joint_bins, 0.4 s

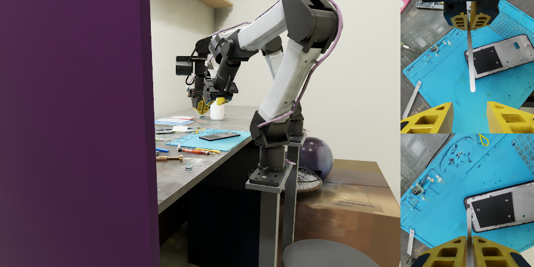R joints 26 111 94 -71 -1 69, 332 -62 107, 2 3 -100, -68 -73 -3, 4. L joints -36 61 43 -27 6 6, 241 32 155, 50 -50 -70, -70 -71 1, 28. Camera -134 961 250, 41 -89 -20, -91 -42 -1

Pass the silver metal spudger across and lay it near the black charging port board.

130 130 132 126 128 133 0 128 128 128 128 128 128 77
